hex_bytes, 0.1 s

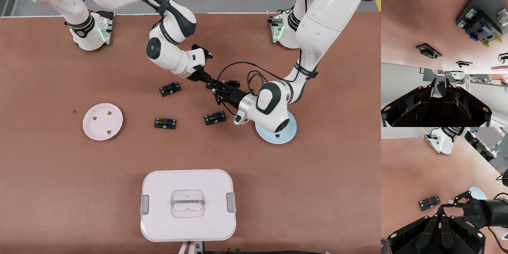R 76 909 545, 60 79 12, 62 -37 -69, 3. L 89 923 535, -62 38 69, -73 4 -68, 29. Camera 1034, -2 94 35, 100 2 0

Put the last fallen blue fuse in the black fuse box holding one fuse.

80E7FC7EF800800800FFB8247FC7DE800800800AD7
